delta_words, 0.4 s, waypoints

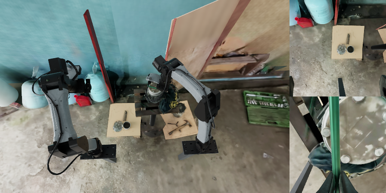R 104 806 479, -11 99 7, 31 -3 95, 8. L -329 674 408, 0 89 45, 100 -2 5, 98. Camera 993, 0 88 47, 100 0 0

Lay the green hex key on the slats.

R left 42 up 9 near 54 tipaway 7 ccw 16 close 8 L right 0
